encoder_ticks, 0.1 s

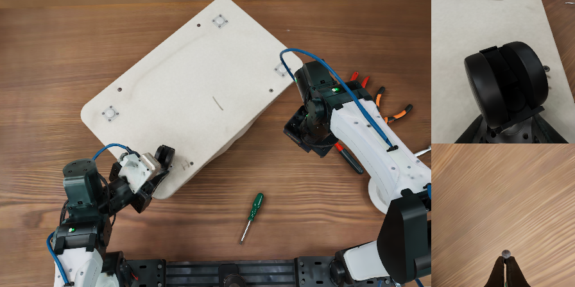R joints 16 95 67 -60 -2 57, 285 -170 112, 3 4 -100, -67 -74 -5, 2. L joints 4 44 15 -16 43 35, 224 154 134, 59 -63 -51, -74 -68 -2, 33. Camera 33 26 909, 30 0 -95, -2 -100 -1
2224,3129,2812,1364,2028,2696,2,2098,2551,2224,1868,2536,2442,33

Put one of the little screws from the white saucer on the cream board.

2348,3242,3011,1291,2053,3029,0,2098,2551,2224,1868,2534,2443,28
